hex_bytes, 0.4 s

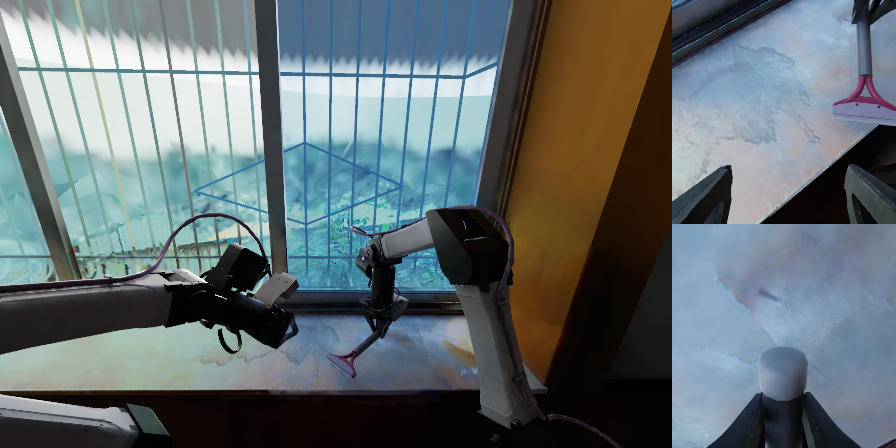R 126 501 605, 0 100 -1, 73 -1 -68, 17. L -107 386 483, 43 68 59, 81 0 -59, 58. Camera 552, 1 31 95, 100 -2 0

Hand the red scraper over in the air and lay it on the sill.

60061876D7F380C723FFF7E48158B780C7FB7F85AF
